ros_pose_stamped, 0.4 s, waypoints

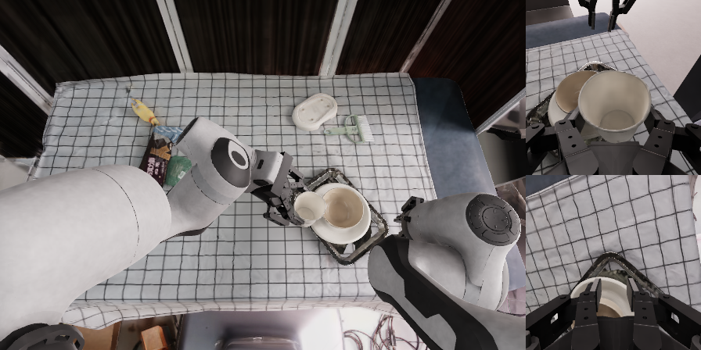R 423 -332 153, 20 -5 -98, -96 20 -21, 30. L 464 -104 163, -22 -74 -64, -96 29 0, 66. Camera 236 -17 873, 40 1 -92, 4 -100 0
right_pose: {position: {x: 0.4231, y: -0.3317, z: 0.1532}, orientation: {x: -0.629, y: 0.771, z: -0.081, w: 0.063}}
right_gripper: {position: 0.0302}
left_pose: {position: {x: 0.4640, y: -0.1042, z: 0.1626}, orientation: {x: 0.540, y: -0.726, z: 0.254, w: 0.342}}
left_gripper: {position: 0.0659}

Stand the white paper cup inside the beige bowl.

right_pose: {position: {x: 0.4232, y: -0.3317, z: 0.1536}, orientation: {x: -0.629, y: 0.770, z: -0.081, w: 0.064}}
right_gripper: {position: 0.0299}
left_pose: {position: {x: 0.4994, y: -0.1945, z: 0.1483}, orientation: {x: 0.539, y: -0.727, z: 0.253, w: 0.341}}
left_gripper: {position: 0.0660}
